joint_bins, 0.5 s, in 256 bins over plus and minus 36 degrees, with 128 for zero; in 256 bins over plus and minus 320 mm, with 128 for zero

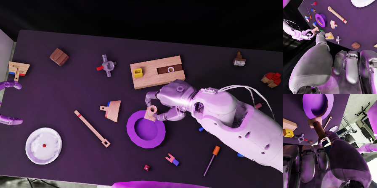R joints 77 -43 4 103 -88 17 -3, 391 30 187, -25 44 -86, -85 -52 -2, 24, tips -45 -80 197, -43 -113 199, -24 -78 97, -4 -79 90, 16 -86 80. L joints 92 -109 0 106 -66 35 1, 341 427 260, -4 -54 -84, 89 36 -28, 98, tips -58 48 196, -61 164 193, -24 82 99, -5 83 92, 16 87 82. Camera 238 50 953, 26 3 -97, 11 -99 0

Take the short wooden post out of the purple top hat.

77 111 166 72 137 73 68 0 128 128 128 128 128 128 128 128 128 128 128 128 128 128 128 128 128 128 128 128 128 128 255 128 128 128 128 128 128 128 128 128 128 128 128 128 128 128
